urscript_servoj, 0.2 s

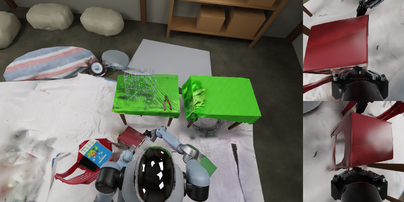R joints -29 83 -41 43 -57 23 -17, 423 114 216, 14 59 -79, 43 68 59, 0. L joints 84 -78 -18 -89 22 38 12, 274 210 214, 39 0 -92, -52 -83 -22, 0. Camera -4 18 1773, 47 2 -88, 7 -100 1
servoj([-0.5090, 1.4477, -0.7071, 0.7556, -1.0012, 0.4046, -0.2961]) # right
rq_move(255) # right
servoj([1.4633, -1.3665, -0.3214, -1.5516, 0.3808, 0.6592, 0.2081]) # left
rq_move(255) # left

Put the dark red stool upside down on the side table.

servoj([-0.5210, 1.4472, -0.7116, 0.7746, -1.0002, 0.4007, -0.3032]) # right
servoj([1.4505, -1.3710, -0.3173, -1.5489, 0.3816, 0.6576, 0.2107]) # left
